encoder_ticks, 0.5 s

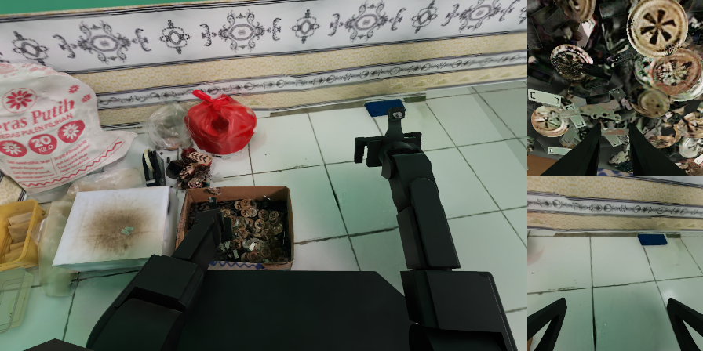R joints -6 9 -1 -90 0 1 39, 611 -277 352, 85 -10 -52, -1 -99 17, 99. L joints 10 -1 -14 45 17 18 -53, 434 169 49, 1 -1 -100, 18 -98 1, 27. Torso joints 294. Base. Camera 218 25 835, 50 0 -86, 1 -100 1
1974,2155,2039,1019,2052,2065,2492,99,2167,2040,1891,2564,2241,2248,1446,27,294,0,0,2048

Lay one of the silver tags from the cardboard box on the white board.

1974,2155,2039,1019,2052,2065,2492,99,2167,2040,1892,2564,2241,2248,1447,20,294,0,0,2049
